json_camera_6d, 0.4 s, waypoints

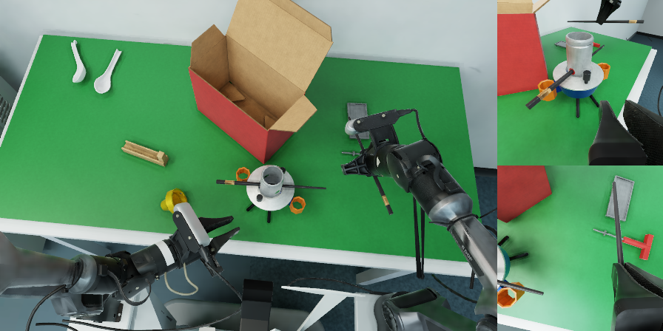R 251 -13 773, 1 -5 100, 96 -27 -2, 5. L -36 122 744, 81 -31 50, 51 80 -33, 20. Camera 861, 0 -38 -93
{"right": {"position": [0.251, -0.013, 0.773], "rotation": [-0.274, -0.961, -0.043, 0.962, -0.273, -0.024], "gripper": 0.005}, "left": {"position": [-0.036, 0.122, 0.744], "rotation": [0.301, -0.519, -0.800, 0.509, 0.797, -0.325], "gripper": 0.020}}

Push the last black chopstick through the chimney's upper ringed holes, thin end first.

{"right": {"position": [0.172, 0.104, 0.728], "rotation": [-0.440, -0.884, -0.155, 0.880, -0.460, 0.123], "gripper": 0.000}, "left": {"position": [-0.036, 0.122, 0.744], "rotation": [0.299, -0.520, -0.800, 0.510, 0.796, -0.327], "gripper": 0.020}}
